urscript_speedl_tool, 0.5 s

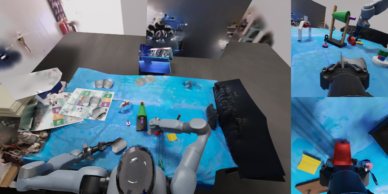R 180 1218 549, 27 92 28, -71 0 70, 67. L -263 1196 410, 83 30 47, 53 -21 -82, 10. Camera 1242, 2 79 62, 100 -3 0

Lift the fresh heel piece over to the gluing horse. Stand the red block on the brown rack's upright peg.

speedl(in_tool([-0.057, -0.025, -0.103, -0.06, 0.15, 0.14]), a=5) # right
rq_move(127) # right
speedl(in_tool([0.055, 0.011, -0.019, -0.01, 0.00, 0.00]), a=5) # left
rq_move(255) # left
